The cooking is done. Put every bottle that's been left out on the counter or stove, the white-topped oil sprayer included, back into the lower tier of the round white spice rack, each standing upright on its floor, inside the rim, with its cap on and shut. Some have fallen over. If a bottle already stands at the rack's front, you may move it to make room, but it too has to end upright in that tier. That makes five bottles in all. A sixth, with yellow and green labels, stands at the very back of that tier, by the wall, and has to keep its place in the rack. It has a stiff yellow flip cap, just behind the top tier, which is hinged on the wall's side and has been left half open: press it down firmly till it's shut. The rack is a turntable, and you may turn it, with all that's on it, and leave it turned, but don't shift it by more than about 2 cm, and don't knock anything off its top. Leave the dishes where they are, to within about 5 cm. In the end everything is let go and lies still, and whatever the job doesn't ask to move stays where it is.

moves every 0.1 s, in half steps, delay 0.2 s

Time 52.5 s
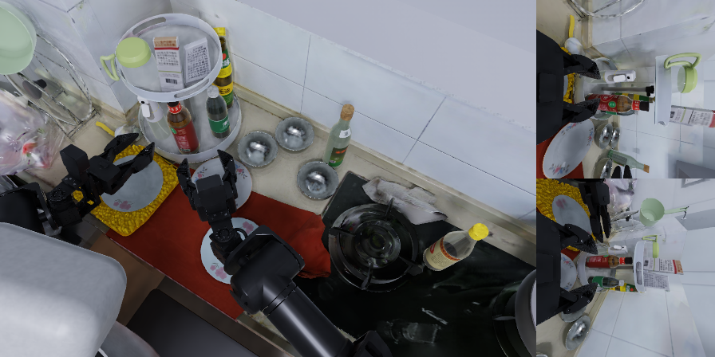C564 R466693358469527591595499532067e538671231 L427711378546526585588501452045e328679274

R543482470493496499494 L559504479494480503487
R562474471493496496495 L583502469493482499490
R538478484 L558498481496490499500
R539480482497498497494 L556502494496488499487e581546497
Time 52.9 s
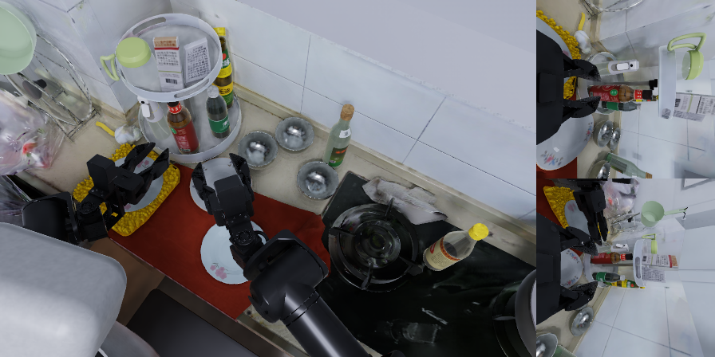C564 R474688353467531589594500535062e544666224 L438712373535530589593501463033e340689275

R543480473494496497494 L562508505494480500488e610554501
R562472471494496494500 L582510502490478499491
R539482482 L555504501494486500500
R539480482497498497494e510482473 L553504515497488500491
